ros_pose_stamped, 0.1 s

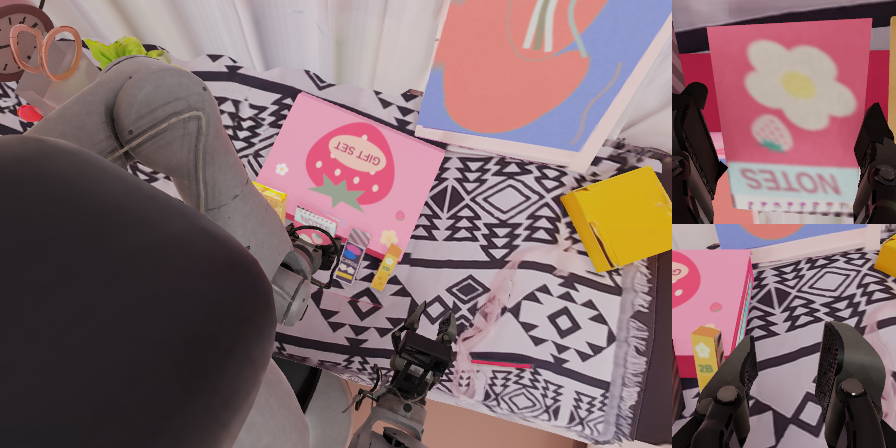R 297 -221 185, 97 14 -18, 14 -99 0, 37. L 312 27 62, 51 7 -86, -12 99 0, 82. Camera 182 -94 1009, 18 10 -98, 52 -86 1
right_pose: {position: {x: 0.2970, y: -0.2209, z: 0.1850}, orientation: {x: -0.765, y: -0.053, z: -0.640, w: 0.047}}
right_gripper: {position: 0.0374}
left_pose: {position: {x: 0.3119, y: 0.0275, z: 0.0616}, orientation: {x: -0.058, y: 0.962, z: 0.018, w: 0.266}}
left_gripper: {position: 0.0817}

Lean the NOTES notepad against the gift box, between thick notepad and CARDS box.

right_pose: {position: {x: 0.2971, y: -0.2209, z: 0.1850}, orientation: {x: -0.765, y: -0.053, z: -0.640, w: 0.046}}
right_gripper: {position: 0.0377}
left_pose: {position: {x: 0.3129, y: 0.0274, z: 0.0558}, orientation: {x: -0.061, y: 0.962, z: 0.018, w: 0.265}}
left_gripper: {position: 0.0406}
